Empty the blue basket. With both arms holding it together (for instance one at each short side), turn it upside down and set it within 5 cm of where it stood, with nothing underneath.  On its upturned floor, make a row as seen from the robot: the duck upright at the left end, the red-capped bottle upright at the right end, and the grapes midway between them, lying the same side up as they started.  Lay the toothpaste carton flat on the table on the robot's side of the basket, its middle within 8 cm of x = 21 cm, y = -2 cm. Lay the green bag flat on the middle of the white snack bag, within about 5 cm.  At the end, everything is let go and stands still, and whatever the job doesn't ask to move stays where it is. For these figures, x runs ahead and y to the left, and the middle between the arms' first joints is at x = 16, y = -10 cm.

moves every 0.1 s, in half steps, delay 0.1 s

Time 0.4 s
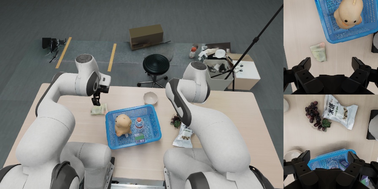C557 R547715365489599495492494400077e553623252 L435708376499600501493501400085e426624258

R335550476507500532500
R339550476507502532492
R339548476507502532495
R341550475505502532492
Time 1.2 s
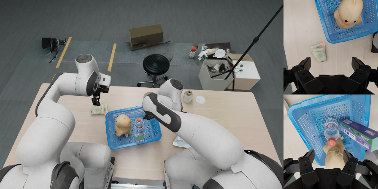C557 R498726360456590503495500400060e563622257 L435708376499600501493501400085e426624258

R460594496500498506500
R488588501
R500574502
R502548502
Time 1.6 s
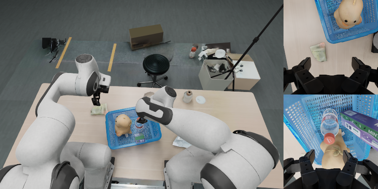C557 R490736359452588503495500400059e561618268 L435708376499600501493501400085e426624258

R502530502
R500516500
R498510500
R498508500
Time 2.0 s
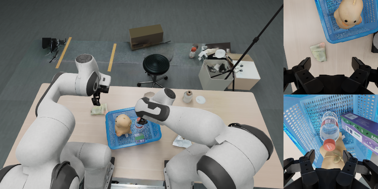C557 R491740359453588502495500400059e559617273 L435708376499600501493501400085e426624258

R498508500
R498508500
R498508500
R498508500
R500508500
R502508500
R502508500
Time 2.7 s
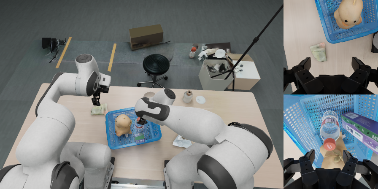C557 R490740359452588502495500400059e560617273 L435708376499600501493501400085e426624258

R502504500
hold
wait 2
R500512500
R498522498
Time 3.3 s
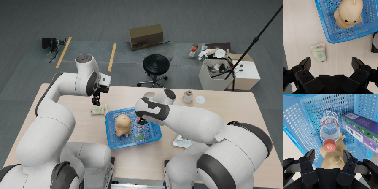C557 R491740359452588502496500400059e559617274 L435708376499600501493501400085e426624258

R498532498
R500538496
R502538498
R502534500
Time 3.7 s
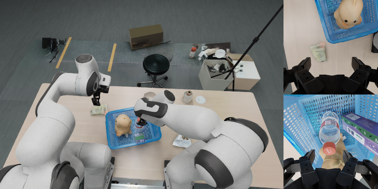C557 R490744359452588503495501400059e558616278 L435708376499600501493501400085e426624258

R500524500
R498516502
R496508502
R496502504
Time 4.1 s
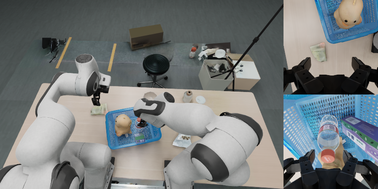C557 R491748359453588502495500400059e556616281 L435708376499600501493501400085e426624258

R496500504500500502460
R494498506500500502460
R494498504500500502460
R494498504500500500465
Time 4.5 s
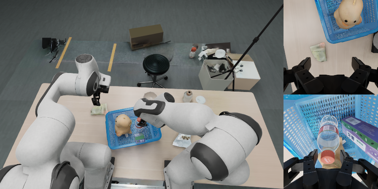C557 R491748359452588502495500400043e556616282 L435708376499600501493501400085e426624258

R494498504500500500474
R494498504500500500482
R494498504500500500483
R494498504500500500483
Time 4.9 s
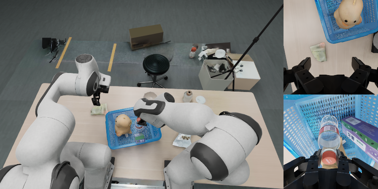C557 R491748359452588502496500400030e556616281 L435708376499600501493501400085e426624258

R498448506500500500483
R502400506
R508354504
R514322497
R518322501
